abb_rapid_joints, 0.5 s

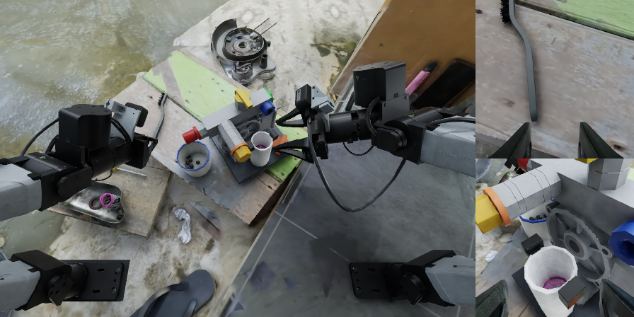R joints 21 88 47 -6 -53 -35, 284 -94 278, 10 89 -44, 99 -15 -8, 65. L joints -22 78 29 2 -1 -3, 316 226 195, 65 -24 -73, -32 -95 3, 34. Camera 54 0 692, 39 0 -92, 0 -100 0
T_ROB_R: MoveAbsJ [21.3,88.1,47.4,-5.5,-52.8,-34.7], vmax, fine, tool0;
T_ROB_R: g_MoveTo 64.8;
T_ROB_L: MoveAbsJ [-21.9,78.3,29.3,2.5,-1.2,-3.4], vmax, fine, tool0;
T_ROB_L: g_MoveTo 33.8;

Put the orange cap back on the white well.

T_ROB_R: MoveAbsJ [15.3,82.1,39.0,-1.8,-39.3,-34.0], vmax, fine, tool0;
T_ROB_R: g_MoveTo 65.6;
T_ROB_L: MoveAbsJ [-22.1,59.8,46.3,-37.8,27.5,21.3], vmax, fine, tool0;
T_ROB_L: g_MoveTo 33.9;
